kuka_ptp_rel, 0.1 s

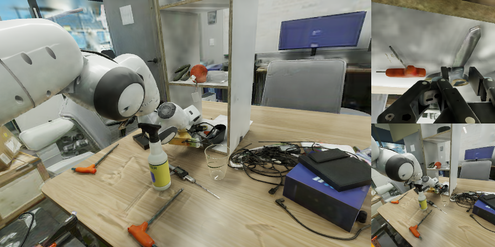R joints 1 74 19 -73 23 198 -42, 848 142 35, 74 16 -66, -22 98 -1, 31. Camera 125 -341 486, 73 54 -42, 56 -82 -8

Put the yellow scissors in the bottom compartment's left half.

PTP_REL {A1 1.15, A2 -1.92, A3 -1.40, A4 -2.34, A5 2.29, A6 0.54, A7 0.65}
GRIP(30.2)
